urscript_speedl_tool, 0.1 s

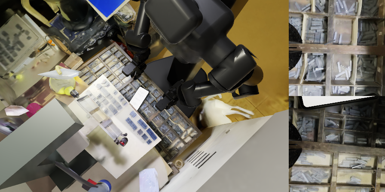R -56 1395 441, -21 95 -22, -72 0 69, 13. L 135 1393 255, -17 97 -18, -70 1 72, 13. Camera 1176, 1 98 22, 100 -1 0

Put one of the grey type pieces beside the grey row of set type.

speedl(in_tool([-0.002, 0.004, 0.012, 0.00, 0.00, 0.00]), a=5) # right
rq_move(225) # right
speedl(in_tool([-0.003, -0.006, 0.007, 0.00, 0.00, 0.00]), a=5) # left
rq_move(225) # left
